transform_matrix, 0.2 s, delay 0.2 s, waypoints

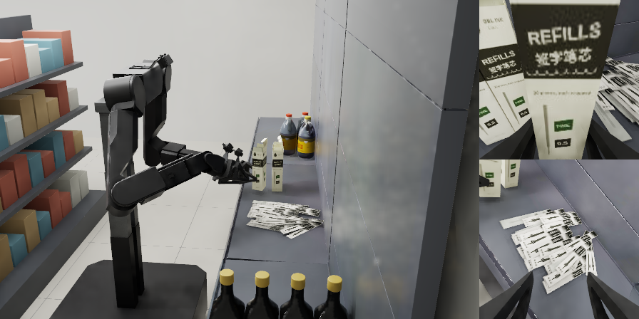R 398 -146 166, 73 39 -56, 66 -60 45, 59. L 437 113 77, 95 -29 -12, -30 -95 -10, 46. Camera 558 -1766 840, -10 93 -34, 99 10 0
right matrix: 0.163 0.662 0.732 0.398 0.695 -0.603 0.390 -0.146 0.700 0.445 -0.559 0.166; gripper: 0.059
left matrix: 0.079 -0.301 0.950 0.437 -0.132 -0.948 -0.289 0.113 0.988 -0.103 -0.115 0.077; gripper: 0.046

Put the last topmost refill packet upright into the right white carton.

right matrix: 0.170 0.636 0.752 0.395 0.666 -0.637 0.389 -0.154 0.727 0.435 -0.532 0.176; gripper: 0.060
left matrix: 0.095 -0.247 0.964 0.451 -0.030 -0.969 -0.245 0.108 0.995 -0.006 -0.099 0.053; gripper: 0.041
